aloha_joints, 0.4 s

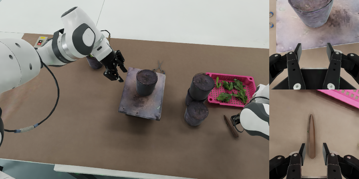R joints 7 -25 -10 -161 -4 141 -18, 377 -415 66, 8 3 -100, 33 -94 0, 36. L joints -22 3 -2 -116 -35 121 99, 513 113 169, -9 -49 -87, -98 19 0, 55. Camera -10 5 864, 54 6 -84, 9 -100 -1
[-0.386, 0.058, -0.038, -2.033, -0.617, 2.108, 1.727, 0.63, 0.124, -0.440, -0.183, -2.810, -0.073, 2.468, -0.319, 0.41]

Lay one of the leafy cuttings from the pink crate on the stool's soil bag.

[-0.386, 0.058, -0.038, -2.033, -0.617, 2.108, 1.727, 0.64, 0.157, -0.250, -0.164, -2.514, -0.032, 2.339, -0.242, 0.41]
